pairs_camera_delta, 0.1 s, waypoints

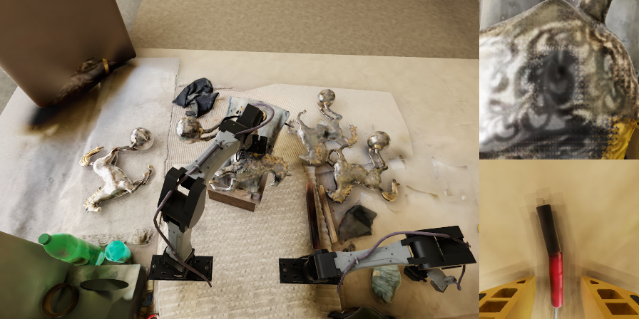R 679 434 1041, 6 58 81, -75 56 -34, 35. L 25 -56 974, 13 6 99, 98 13 -13, 94. Camera 1095, 2 -49 -87

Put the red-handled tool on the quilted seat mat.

R: position x=-2 y=+4 z=+4 rotation rx=-0.3 ry=-0.6 rz=-0.1 grip=-1 | L: position x=-3 y=+1 z=-3 rotation rx=-0.4 ry=+0.3 rz=+0.1
